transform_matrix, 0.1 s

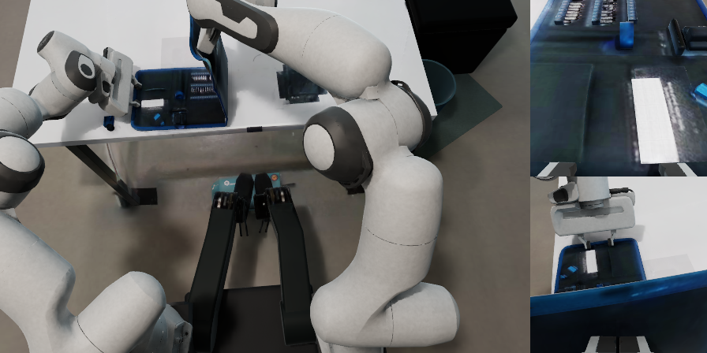R 705 64 244, 5 47 -88, 99 -16 -3, 2. L 686 310 23, -2 -52 -86, -100 2 1, 49. Camera 2 -49 983, 37 -2 -93, -8 -100 -1
right matrix: 0.159 0.986 0.050 0.705 0.869 -0.163 0.467 0.064 0.469 -0.031 -0.883 0.244; gripper: 0.002
left matrix: -0.015 -1.000 -0.018 0.686 -0.856 0.022 -0.517 0.310 0.517 0.007 -0.856 0.023; gripper: 0.049

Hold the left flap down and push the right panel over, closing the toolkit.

right matrix: 0.161 0.984 0.079 0.703 0.871 -0.179 0.458 0.071 0.465 -0.005 -0.885 0.228; gripper: 0.000
left matrix: -0.011 -1.000 -0.010 0.687 -0.836 0.015 -0.549 0.308 0.549 0.002 -0.836 0.006; gripper: 0.050
